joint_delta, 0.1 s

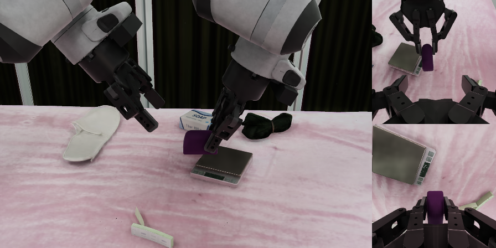R joints 11 21 6 -122 37 141 25, 538 -21 112, -6 42 -91, -99 -12 1, 25. L joints -15 10 9 -132 -59 131 80, 513 79 167, 3 -64 -77, -100 -5 0, 85. Camera -133 -56 485, 88 11 -46, 13 -99 0

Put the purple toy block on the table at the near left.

R506487504482510513512475
